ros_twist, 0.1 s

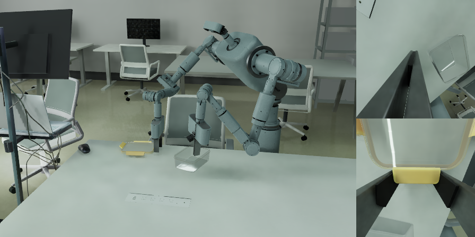R 485 -84 31, 1 -1 -100, -51 -86 1, 65. L 401 289 152, 1 -15 -99, 8 -99 15, 0. Camera 999 1677 879, -32 -88 -34, -94 34 0

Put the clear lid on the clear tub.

right_twist: {linear: {x: -0.050, y: 0.007, z: 0.169}, angular: {x: -0.14, y: -0.18, z: 0.04}}
right_gripper: {position: 0.024}
left_twist: {linear: {x: 0.000, y: 0.000, z: 0.000}, angular: {x: 0.00, y: 0.00, z: 0.00}}
left_gripper: {position: 0.000}
